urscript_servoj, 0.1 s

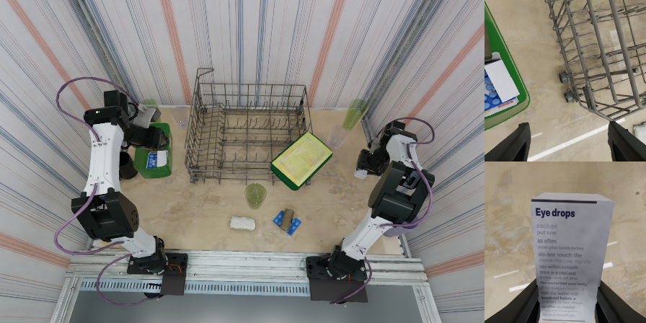R joints -24 107 84 -61 -6 -3, 346 -444 99, 14 6 -99, -35 -93 -11, 36. L joints 12 91 96 -76 26 19, 345 302 262, 38 -36 -85, -25 -93 27, 56. Camera -165 10 952, 54 1 -84, 2 -100 0
servoj([-0.4191, 1.8705, 1.4699, -1.0641, -0.1121, -0.0562]) # right
rq_move(153) # right
servoj([0.2043, 1.5862, 1.6710, -1.3218, 0.4564, 0.3287]) # left
rq_move(98) # left

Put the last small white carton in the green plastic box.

servoj([-0.4512, 1.6969, 1.3361, -1.0046, -0.2752, -0.1245]) # right
rq_move(161) # right
servoj([0.2214, 1.4588, 1.6506, -1.3825, 0.6164, 0.4113]) # left
rq_move(96) # left
